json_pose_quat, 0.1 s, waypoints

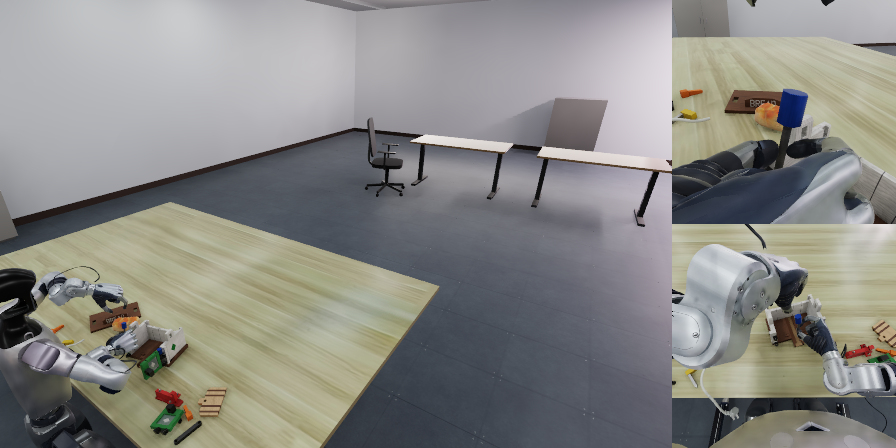R 263 -8 178, 43 88 -19, 90 -42 6, 5, tips -7 85 130, -4 104 128, -11 81 87, -26 81 86, -39 85 77. L 268 12 274, 2 -16 -99, 89 -44 9, 33, tips 1 73 135, 1 121 135, 12 82 88, 27 82 88, 40 85 79. Camera -206 -1270 1109, 76 50 -41, 55 -84 0
{"right": {"position": [0.263, -0.008, 0.178], "rotation": [0.321, -0.641, -0.431, -0.548], "gripper": 0.005, "thumb": [-0.007, 0.085, 0.130], "index": [-0.004, 0.104, 0.128], "middle": [-0.011, 0.081, 0.087], "ring": [-0.026, 0.081, 0.086], "little": [-0.039, 0.085, 0.077]}, "left": {"position": [0.268, 0.012, 0.274], "rotation": [0.076, 0.847, 0.525, -0.033], "gripper": 0.033, "thumb": [0.001, 0.073, 0.135], "index": [0.001, 0.121, 0.135], "middle": [0.012, 0.082, 0.088], "ring": [0.027, 0.082, 0.088], "little": [0.040, 0.085, 0.079]}}

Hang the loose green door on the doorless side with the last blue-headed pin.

{"right": {"position": [0.270, 0.002, 0.199], "rotation": [0.322, -0.613, -0.432, -0.578], "gripper": 0.000, "thumb": [-0.006, 0.084, 0.130], "middle": [-0.011, 0.081, 0.086]}, "left": {"position": [0.269, 0.012, 0.275], "rotation": [0.079, 0.846, 0.527, -0.032], "gripper": 0.031, "little": [0.040, 0.086, 0.079]}}
